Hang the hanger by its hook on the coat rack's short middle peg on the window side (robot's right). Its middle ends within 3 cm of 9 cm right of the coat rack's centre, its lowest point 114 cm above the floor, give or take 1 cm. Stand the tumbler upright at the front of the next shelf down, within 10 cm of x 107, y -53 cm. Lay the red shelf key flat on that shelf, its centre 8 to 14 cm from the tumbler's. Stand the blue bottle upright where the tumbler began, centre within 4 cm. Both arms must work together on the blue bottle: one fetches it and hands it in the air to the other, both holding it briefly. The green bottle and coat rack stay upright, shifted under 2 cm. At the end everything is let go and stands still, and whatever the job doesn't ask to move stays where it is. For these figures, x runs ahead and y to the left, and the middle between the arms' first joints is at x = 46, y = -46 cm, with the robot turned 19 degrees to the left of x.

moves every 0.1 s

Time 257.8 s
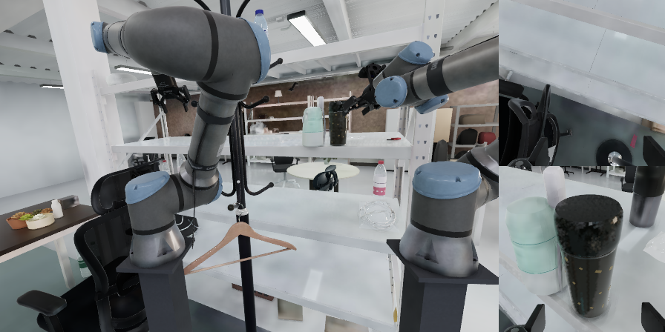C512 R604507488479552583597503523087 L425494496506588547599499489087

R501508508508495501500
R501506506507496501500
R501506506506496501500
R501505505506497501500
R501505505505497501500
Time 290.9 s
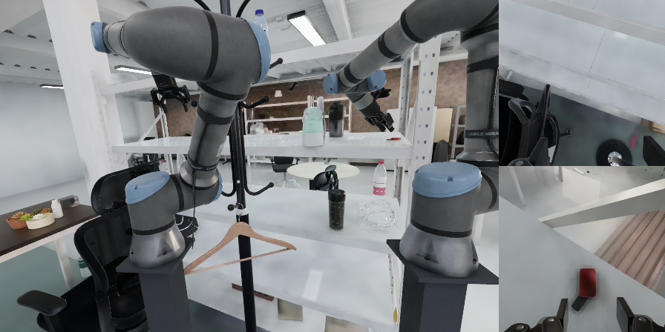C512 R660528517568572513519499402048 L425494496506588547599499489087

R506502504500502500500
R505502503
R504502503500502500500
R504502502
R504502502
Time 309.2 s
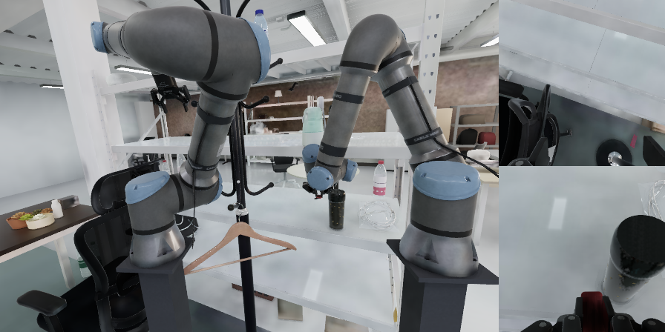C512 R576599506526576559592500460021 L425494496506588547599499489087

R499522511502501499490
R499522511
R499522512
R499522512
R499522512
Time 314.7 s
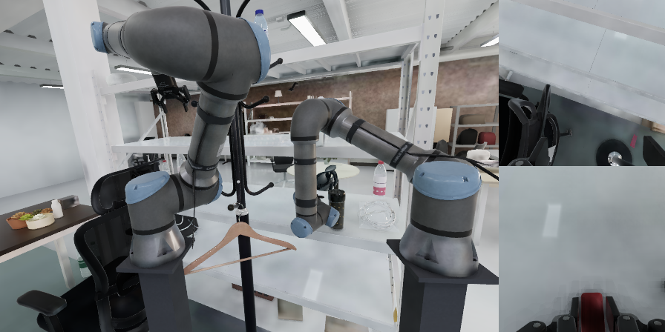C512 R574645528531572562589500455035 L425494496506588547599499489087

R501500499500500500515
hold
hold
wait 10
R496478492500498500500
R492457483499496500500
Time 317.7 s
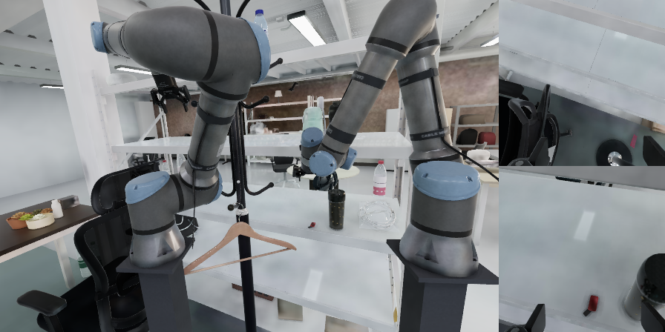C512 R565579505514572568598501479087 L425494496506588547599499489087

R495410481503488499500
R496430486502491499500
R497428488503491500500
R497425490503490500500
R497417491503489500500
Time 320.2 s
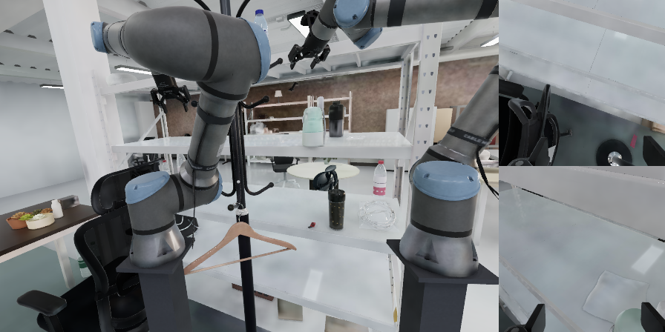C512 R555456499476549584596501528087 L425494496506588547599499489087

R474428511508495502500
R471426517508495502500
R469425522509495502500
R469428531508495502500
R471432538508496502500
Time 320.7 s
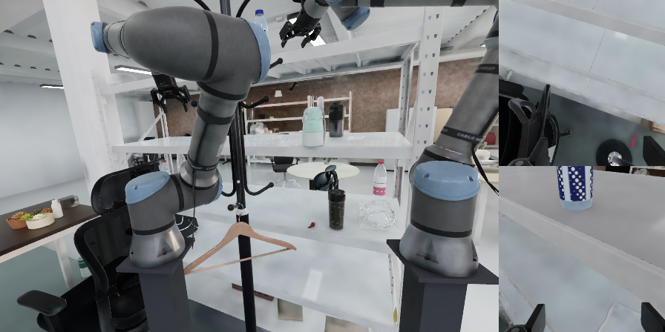C512 R546434504470541586595500533087 L425494496506588547599499489087

R473438548507497502500
R474443555506497503500
R474448561505498503500
R473452566505499503500
R477462556504501502500
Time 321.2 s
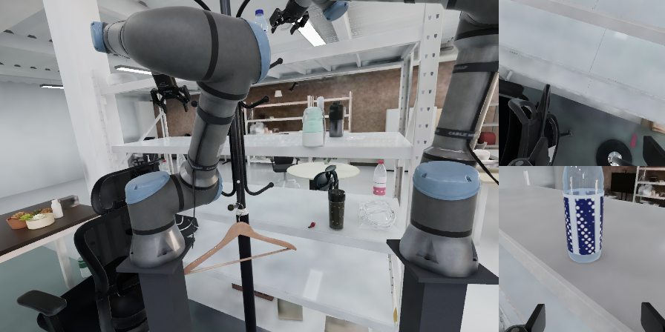C512 R538416520467535588594501535087 L425494496506588547599499489087

R481472546503501501500
R485480536502502500500
R487485529
R488488525501502500500
R489490522
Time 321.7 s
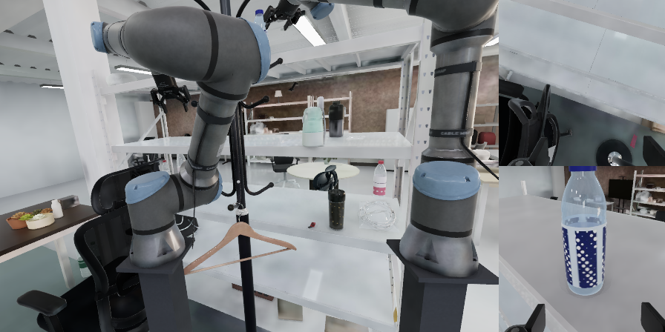C512 R534409531468533589594501534087 L425494496506588547599499489087

R490491520501502500500
R492494516
R492494515501502500500
R492495514501502500500
R492495513501503500500
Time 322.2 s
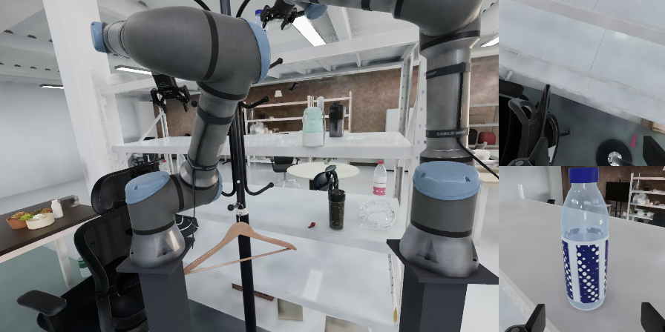C512 R531406535469531590595501532087 L425494496506588547599499489087

R492496512
R492496511
R492497510501502499500
R493497509
R493498509
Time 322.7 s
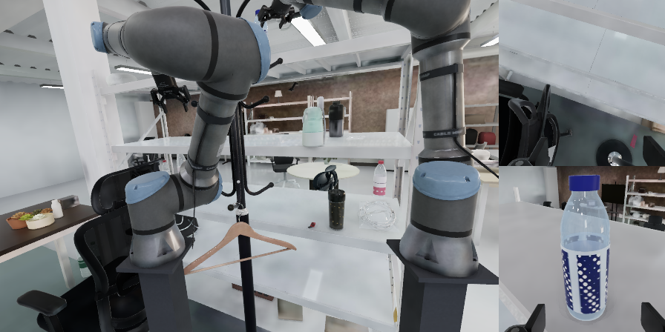C512 R530405538471531591595501530087 L425494496506588547599499489087

R494498508501502500500
R494499507
R495499507
R495499506
R495499506
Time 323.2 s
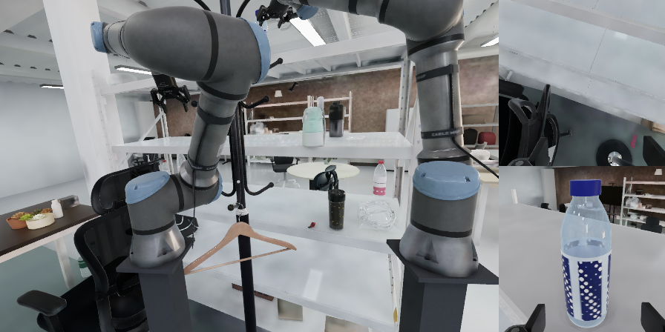C512 R529403540473530592596501528087 L425494496506588547599499489087

R495500505
R496500505
R496500505500501499500
R496500505
R496500505
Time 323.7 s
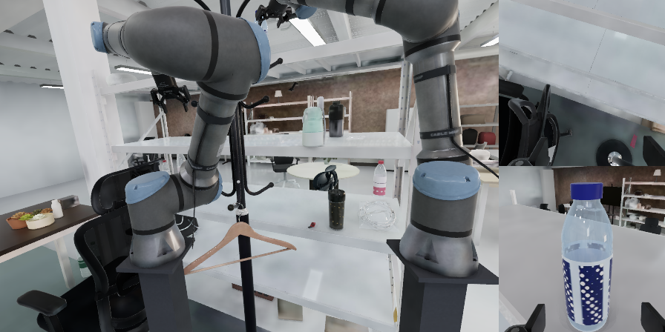C512 R528403541473530592596500528087 L425494496506588547599499489087

R496501504
R496501504
R496501504500501500500
R496501505
R496500505
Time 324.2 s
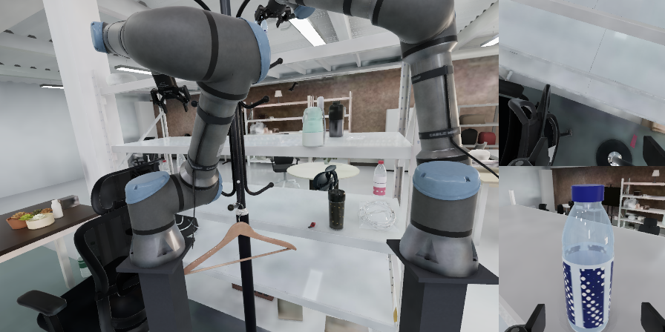C512 R527402542474529592596500527087 L425494496506588547599499489087

R496501504
R497501503
R498502502
R498502502
R498502502
R498502502
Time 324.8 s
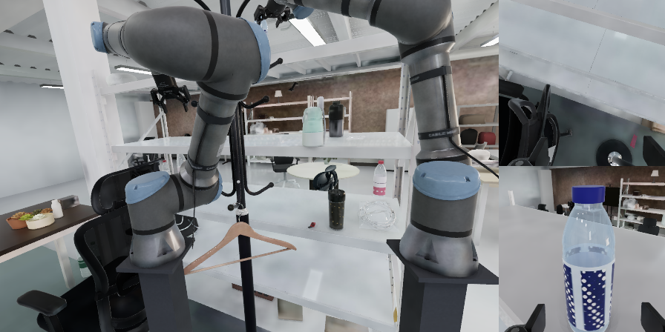C512 R527402543474529592596500527087 L425494496506588547599499489087

R499502501
hold
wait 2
R498502506
R497503511
R496504516
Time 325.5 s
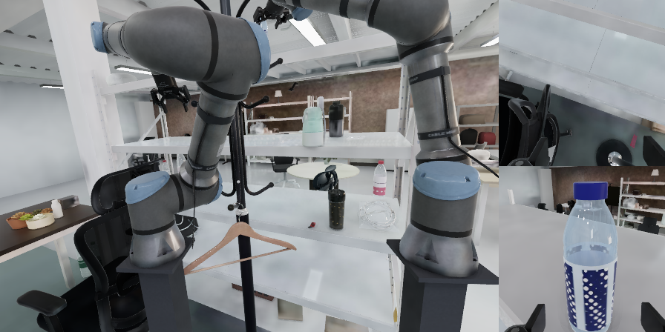C512 R526403544474530592596500527087 L425494496506588547599499489087

R495505520
R495505520
R495506521
R495506521
R495506522
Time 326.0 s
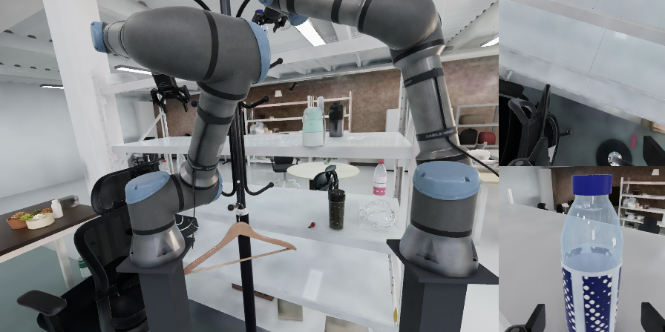C512 R524405550474530592596500527087 L425494496506588547599499489087

R495506523
R495505522
R495505522
R495505521
R495505520
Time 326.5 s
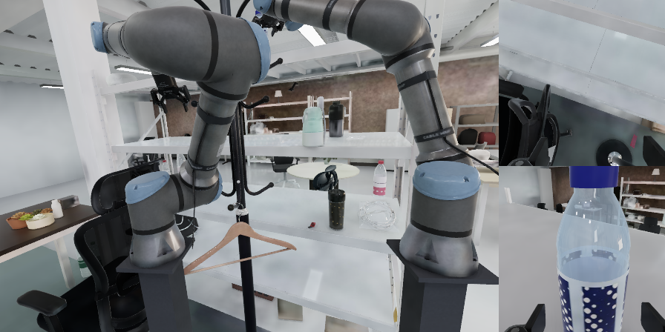C512 R522407556474530592596500527087 L425494496506588547599499489087

R496505519
R496505517
R497504516
R497503513
R498503512
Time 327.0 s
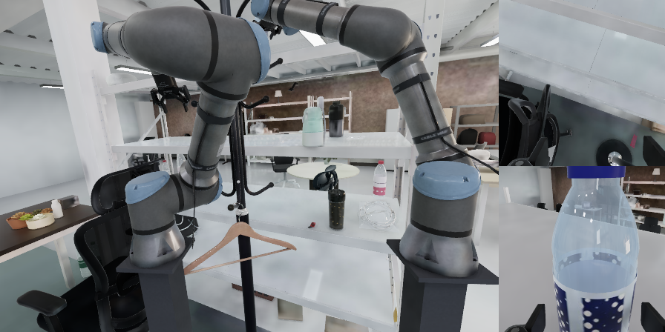C512 R521409561474530592596500527087 L425494496506588547599499489087

R498502511
R498502510
R498502509
R498502509
R499502508
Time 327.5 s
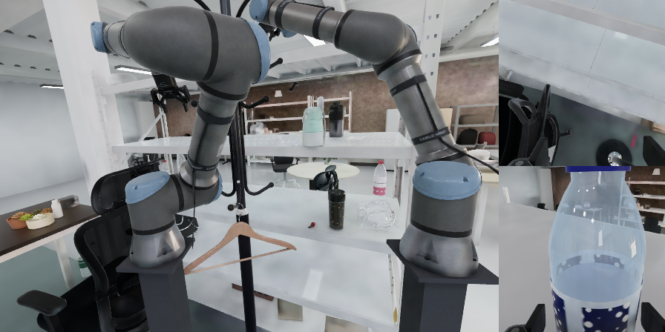C512 R520410565474530592596500527087 L425494496506588547599499489087

R499502507
R499501507
R499501506
R500501506
R500501505
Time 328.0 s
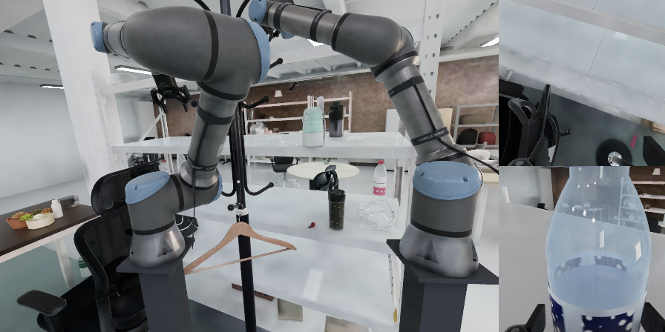C512 R520410566474530592596500527087 L425494496506588547599499489087

R500501504
R500501504
R500501504
R500501504
R500500504
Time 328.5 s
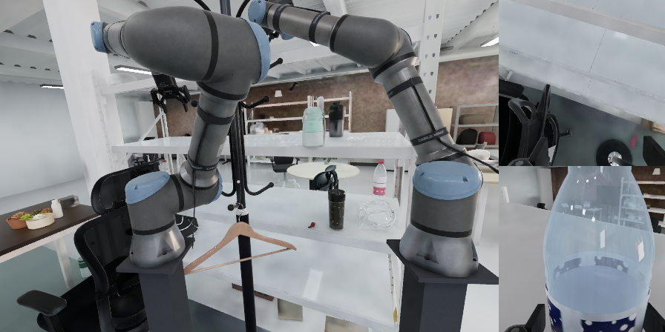C512 R519411568474530592596500527087 L425494496506588547599499489087

R500500504
R500500504
R500501504
R499501504
R500501503
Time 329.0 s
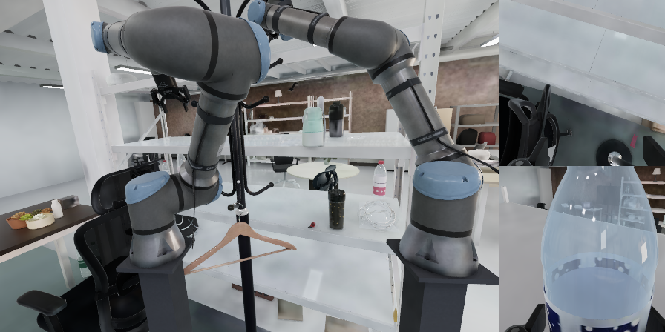C512 R519411569474530592596500527087 L425494496506588547599499489087

R500500502
hold
hold
hold
R501499501501501500460
R501499500501501500460
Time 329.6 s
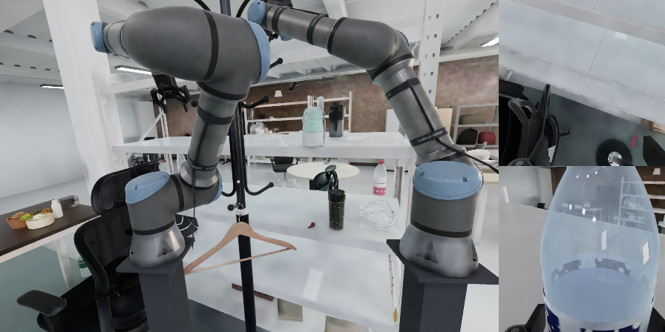C512 R519411569474530592596500527087 L425494496506588547599499489087

R500500500501501500460
R500500500
R499500499500500500460
R499500499500500500460
R499500499499499500460
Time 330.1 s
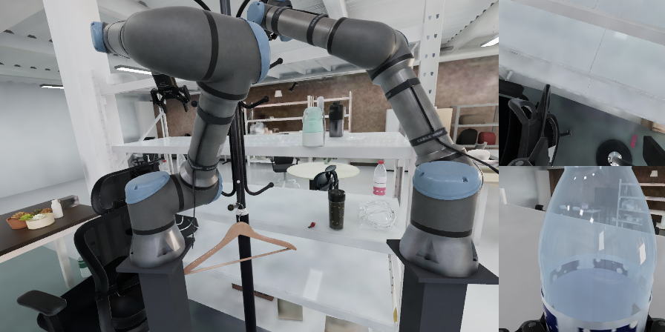C512 R519411570475529593597500526070 L425494496506588547599499489087

R499500499499499500460
hold
hold
hold
hold
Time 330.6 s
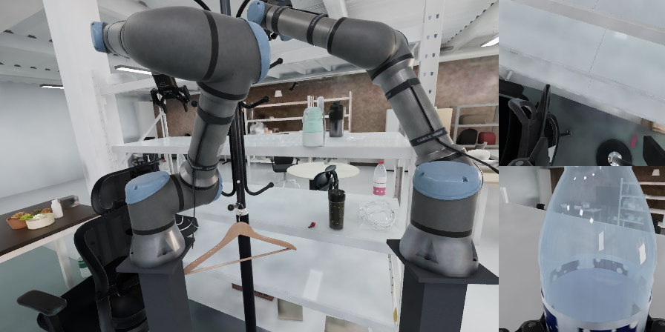C512 R519411569475529592596500526070 L425494496506588547599499489087

R503490492
R506479484
R506479485
R505480486
R503487491
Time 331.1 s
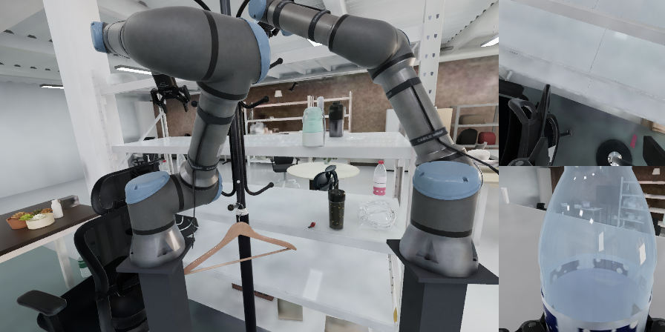C512 R520407566475530592596500527070 L425494496506588547599499489087

R502492494
R501495496
R501496497
R501498499
hold
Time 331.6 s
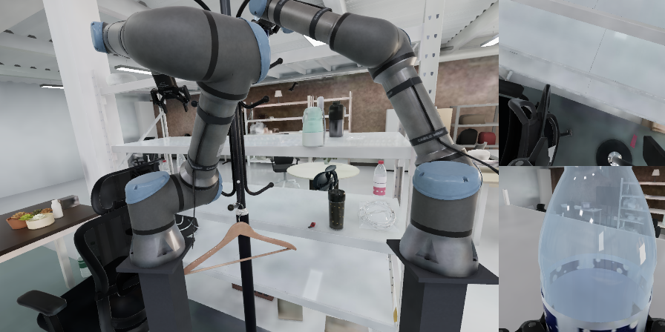C512 R520405565475530592596500527070 L425494496506588547599499489087

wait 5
R501501495
R502500489500499499490
R503499483500498499490
R504497478501497500490
R504497476501497500490
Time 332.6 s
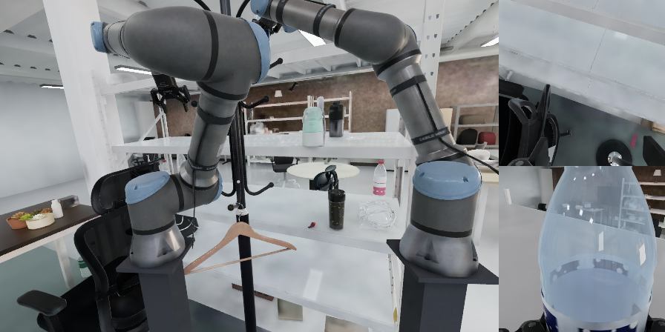C512 R521406562474530592596500528070 L425494496506588547599499489087

R504498475500496500490
R504498474500496500490
R504498475500496500490
R505498475500496500490
R505497475500496500490
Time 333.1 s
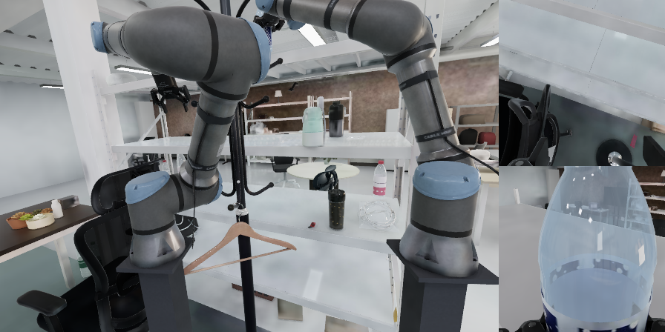C512 R523405555470529591595500531070 L425494496506588547599499489087

R505497475500496500490
R504497474500496500490
R504497474500496500490
R504498474500497500490
R504498474500497500490
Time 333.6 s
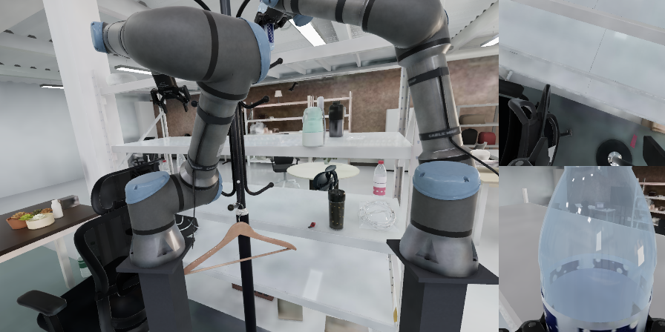C512 R524405548467530590594500535070 L425494496506588547599499489087

R505498475500497500490
R505498475500496500490
R505498475500496500490
R504498475500496500490
R504498475500496500490
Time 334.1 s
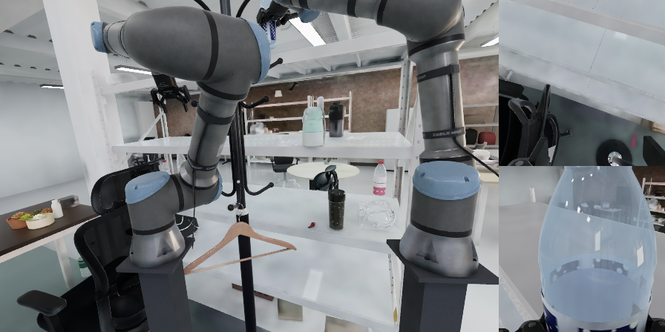C512 R526404541464530588593500538070 L425494496506588547599499489087

R504498475500496500490
R504498475500496500490
R504498474500496500490
R504498476500496500490
R504500476500496500490
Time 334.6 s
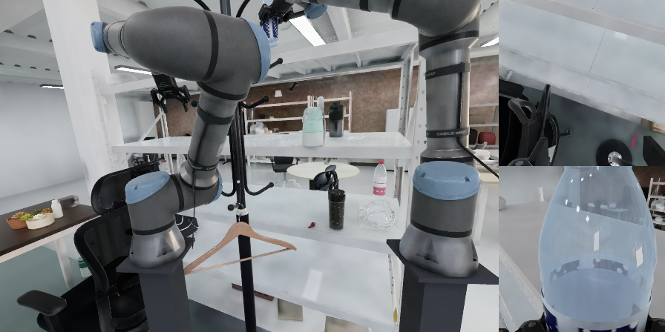C512 R527404533460530587591500542070 L425494496506588547599499489087

R503502476500496500490 L501501500
R502503476500495500490
R502504475500495500490 L501502500500501500500
R502505475500495500490 L502502500
R502505475500495500490 L502502500
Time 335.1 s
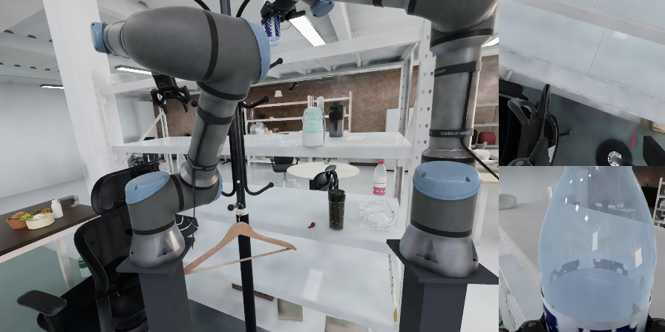C512 R528405526456530585589500546070 L425495496507588547599499488087

R501504480500496500490
R500507482500495500490 L502501501501501500500
R498510483500495500490 L502502501
R497513483500494500490 L503502501502502500500
R497515483500493500490 L503503500
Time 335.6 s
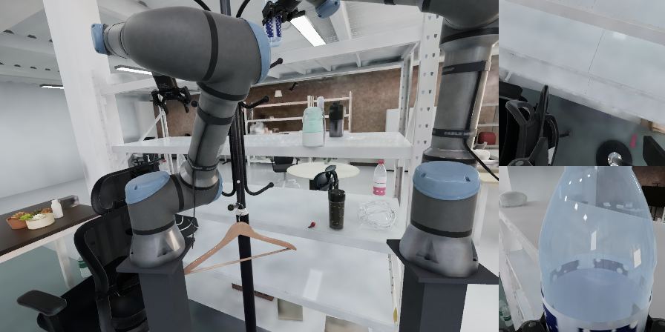C512 R528408521452530582586500551070 L426495496507588548599499487087

R496517482500493500490 L503503500501503499500
R497514485500494500490 L502503500
R496516488500494500490 L502503500
R496517491500494500490 L503504500501502499500
R494519493500494500490 L503504500
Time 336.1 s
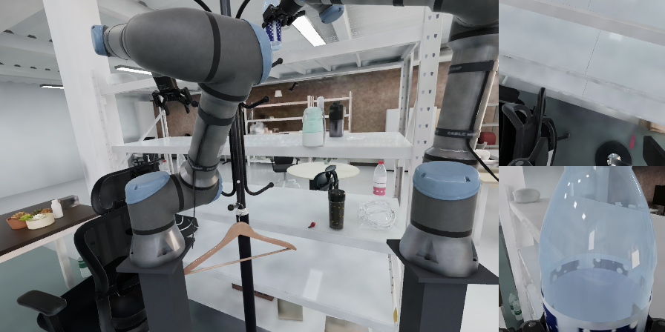C512 R527412517447530579583500556070 L426496496509587548599498485087

R494521494501494500490 L504504500502502500500
R493522494501494500490 L504504501502502500500
R493522494500494500490 L504504501502503500500
R494520494500494500490 L503504501
R493520495500494500490 L503504501
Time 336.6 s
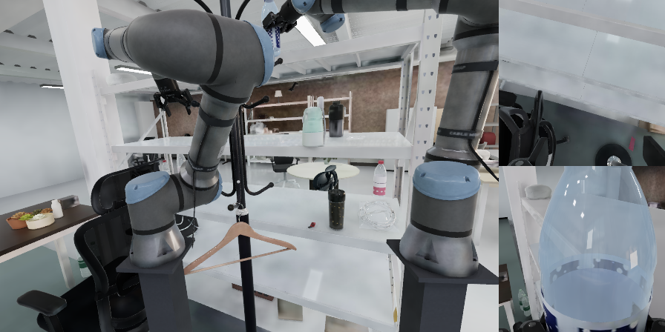C512 R525419515442530576579499561070 L428497496510586550598498483087

R493520497500494500490 L503504500501502500500
R492521498500494500490 L503504500501503500500
R492522498500495500490 L504504500501503499500
R492523499500495500490 L504504501501503499500
R491524499500495500490 L504505501501503499500
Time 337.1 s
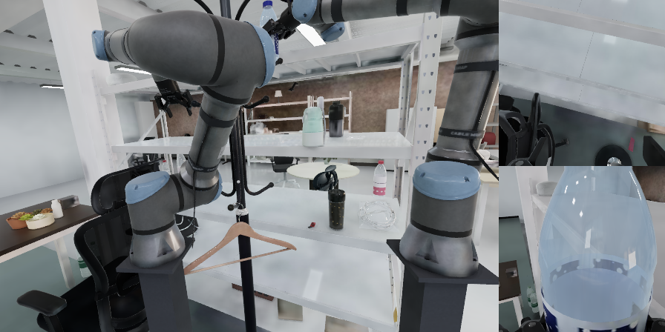C512 R522426514437530572575499566070 L429499496512586550598498479087

R491524499500494500490 L504505501
R491523500500494500490 L504505500501503500500
R491524500500494500490 L504505500502503500500
R491524500500494500490 L505505500502503500500
R491524500500495500490 L505505501502503499500
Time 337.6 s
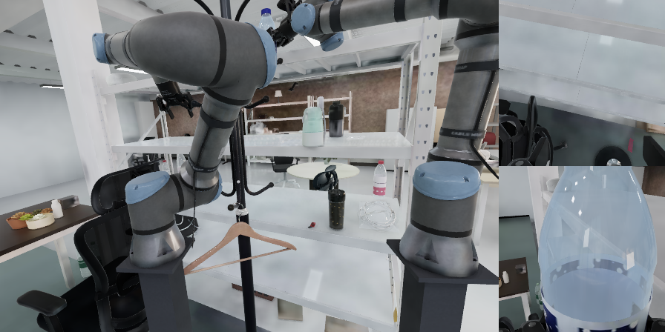C512 R520432514433529568571499571070 L430500496514585551597498476087

R491524499500495500490 L505505501502503499500
R491524499500495500490 L505505501502503499500
R491524499500494500490 L505505501502503499500
R491524500500494500490 L505506501502503500500
R491524500499494500490 L504505501502503500500
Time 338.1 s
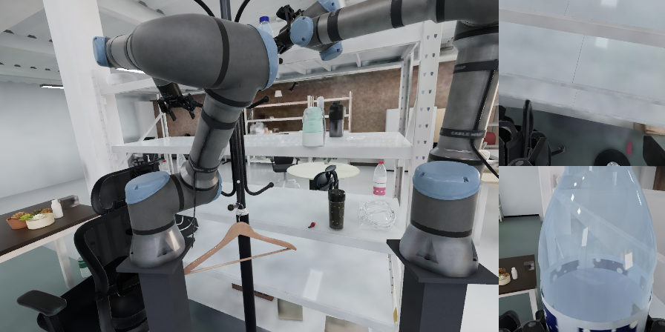C512 R517439513429529564567499574070 L432502497517584552596498473087

R491524500499495500490 L505506501502503500500
R491524500499495500490 L505506501502503500500
R491524500500495500490 L505506501502504499500
R490524500500495500490 L505506501502504499500
R490524500500494500490 L505506501502504499500
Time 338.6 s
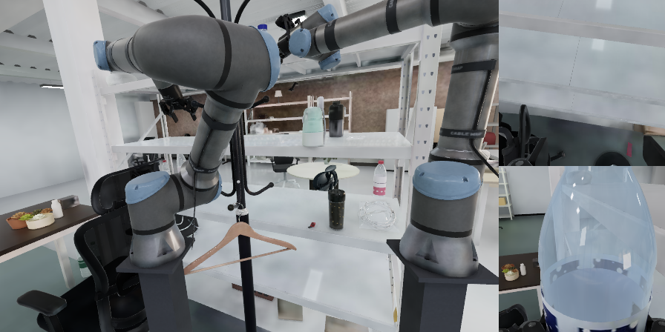C512 R515446513425529560563500578070 L433504497519582553595498470087

R490524500500494499490 L506507500501504499500
R490524500500494499490 L506507500501504499500
R491524500500495499490 L506507500501504500500
R491524500500495500490 L506507501502504500500
R490524500500495500490 L506507501502504500500
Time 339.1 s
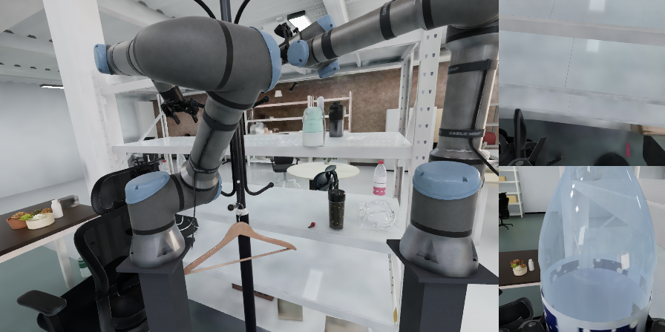C512 R512452513422529556558499581070 L435506497521582554594498466087

R490524500500495500490 L506506501502504499500
R490524500500495500490 L506506501502504499500
R490524500500495500490 L506506501502504499500
R490524500500495500490 L506507501502503499500
R490524500499495500490 L506507501502504499500
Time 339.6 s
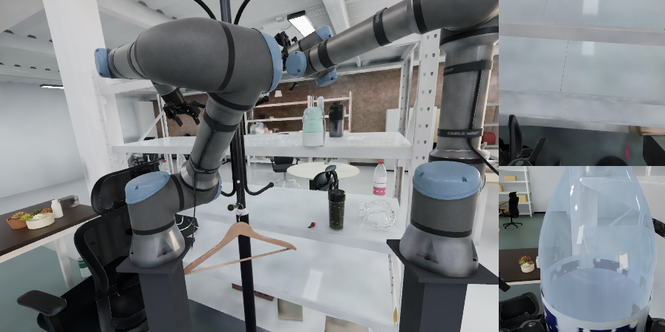C512 R509460513419529551554499584070 L437508498525580554592498462087

R490523500499495500490 L506507501502503499500
R490523500499495500490 L506506501502504500500
R490523500500495500490 L506506501502504500500
R489524500500496500490 L506506501502504500500
R489524500500496500490 L506506501502504499500
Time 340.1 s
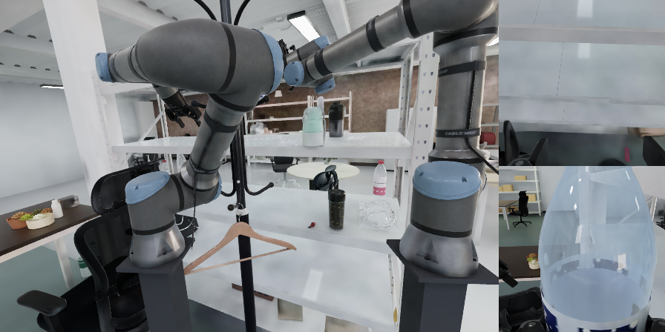C512 R506467513417529547549500587070 L439510498527579555591498458087

R489524500500496499490 L506507501502504499500
R489524500500495499490 L506507501502504499500
R489524500500495499490 L506507501502504499500
R489523500500495500490 L506506501502504499500
R489523500500496500490 L506506501502504499500
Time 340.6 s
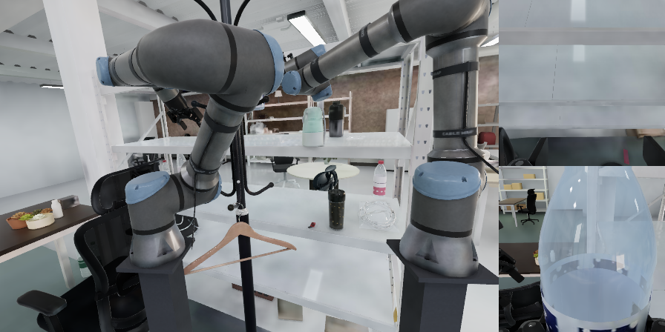C512 R503474513415529543545499589070 L441512498530577555589498454087

R489523500500496500490 L506505501502504499500
R489523501500496500490 L506505501502504499500
R489524501500496500490 L506505501503504499500
R489524501499496500490 L506504502503504499500
R489524501499496500490 L507504502503504499500
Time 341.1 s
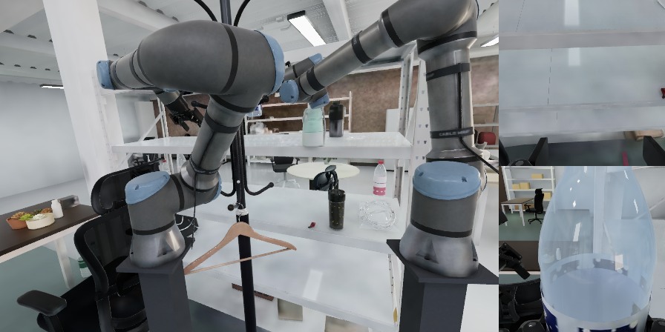C512 R500480513413529540541499591070 L443514499534576556587498450087

R489524500499495500490 L507504502502504499500
R489523500500496500490 L506504501502503499500
R489523500500496500490 L507504501502503499500
R488523501500496500490 L507504502502504499500
R488523501500496500490 L507503502502504499500
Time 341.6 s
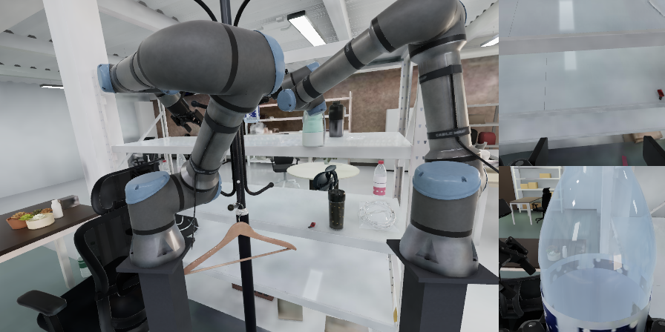C512 R497487513411529536537500593070 L445515499537574556585499447087

R488523501500496499490 L507503502502504499500
R488523500500496499490 L507503502502504498500
R488523500500496499490 L507503502502504498500
R488523500500496500490 L507503502503504498500
R488523500500496500490 L507503502502504498500
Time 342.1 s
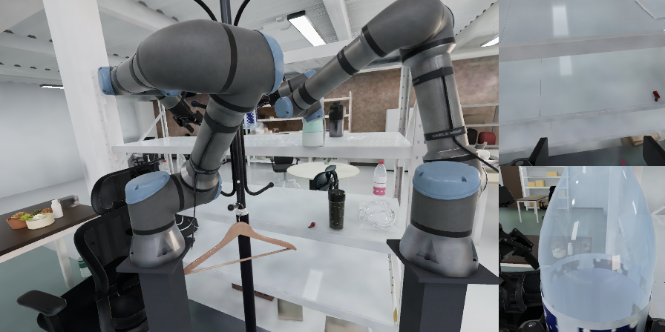C512 R494493513410530532533499594070 L447515500540572557582499443087

R488523500500496500490 L507503502502504498500
R487523500500496500490 L507502503502504498500
R487523500500496500490 L508502503502504498500
R487523500499496500490 L508501503502504498500
R487522500500496500490 L508501503503504498500
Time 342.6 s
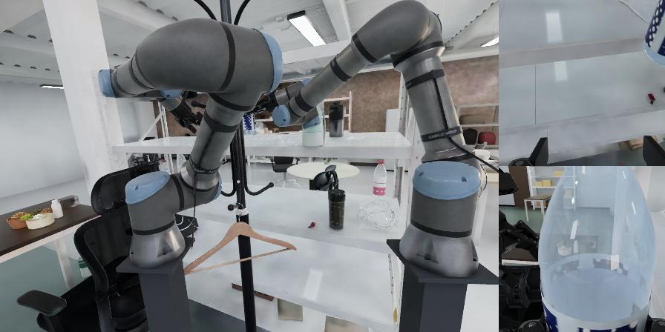C512 R490500513409530528530499596070 L450516500544570557580499440087

R487522500500496500490 L508501503503504498500
R487522500500496500490 L508501503503504497500
R487522500500496500490 L508501503502504497500
R487522500500496500490 L508500503502504497500
R487522500500496500490 L508500503502504497500
